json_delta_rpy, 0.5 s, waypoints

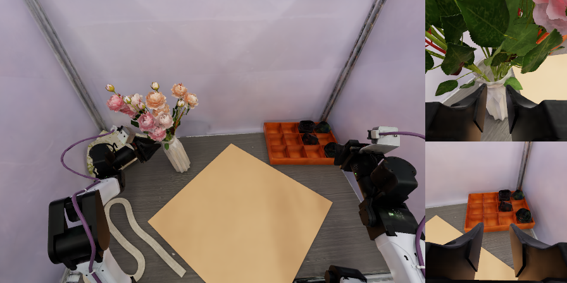R 321 -370 349, 98 -19 1, -19 -98 0, 40. L 485 251 253, 63 -77 9, -77 -63 -6, 27. Camera -73 48 831, 69 -2 -73, -6 -100 -3

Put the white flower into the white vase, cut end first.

{"right": {"grip": 0.46}, "left": {"position": {"x": -18.2, "y": 20.0, "z": 15.7}, "rotation": {"roll": -0.1, "pitch": -2.1, "yaw": 0.1}, "grip": 0.37}}
